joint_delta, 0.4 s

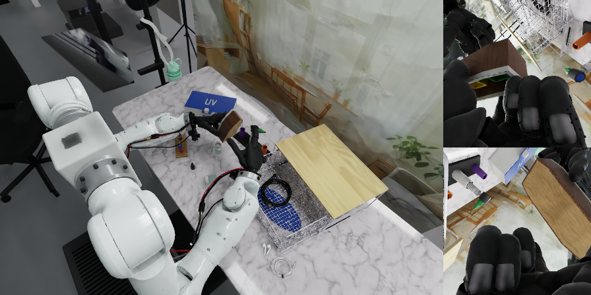R joints -97 -73 77 -105 -22 -15 10, 438 -32 267, 4 99 13, -100 4 -1, 81, tips -33 -97 195, -11 -192 208, 11 -119 114, 15 -111 103, 21 -115 96. L joints 98 -77 -83 -98 20 -26 -14, 434 50 243, 1 -100 0, 100 1 2, 57, tips -47 117 206, -36 184 204, -11 118 119, -7 114 105, 2 117 92. Camera 42 -428 964, 37 47 -80, 79 -61 0

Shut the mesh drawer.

R463553505405369609511502t501500500i501501500r500500500 L499560493394585613435456t500500500i500500500l500500500
